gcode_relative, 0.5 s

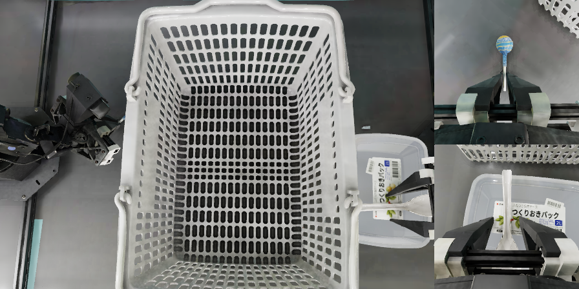R -100 -295 94, -3 70 -72, 100 4 -1, 36. L 65 253 32, 40 -39 -83, -71 -70 -1, 4. Camera -163 -14 793, 24 6 -97, 3 -100 -5

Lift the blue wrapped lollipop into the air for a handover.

T1 G91 G1 X0.0 Y0.2 Z0.4 A0.0 B0.2 C-0.2 S46.2
T2 G91 G1 X2.7 Y-0.9 Z56.7 A-2.7 B-2.9 C-4.3 S0.0
